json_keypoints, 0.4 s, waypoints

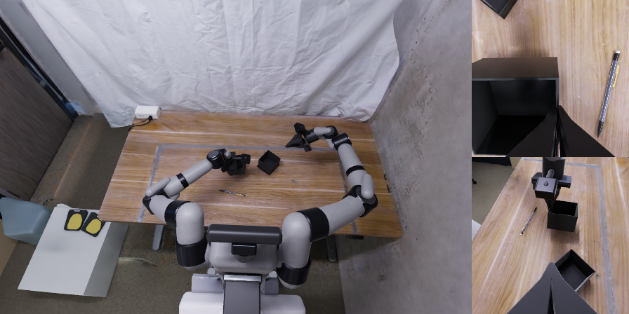R 490 -194 266, -13 84 -53, 99 16 1, 0. L 451 51 96, -1 -31 -95, -100 2 1, 2. Camera -160 8 1196, 53 3 -85, 4 -100 -1
{"right": {"points": [505.2, -294.7, 329.5, 480.1, -195.7, 265.7, 499.8, -192.6, 265.9]}, "left": {"points": [452.6, 88.4, 209.9, 440.3, 51.7, 95.8, 462.0, 51.1, 95.7]}}

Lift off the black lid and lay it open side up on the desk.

{"right": {"points": [504.6, -295.3, 329.4, 479.8, -196.1, 265.7, 499.6, -193.1, 265.9]}, "left": {"points": [461.5, 74.2, 196.3, 451.2, 69.4, 76.4, 471.2, 69.1, 76.4]}}
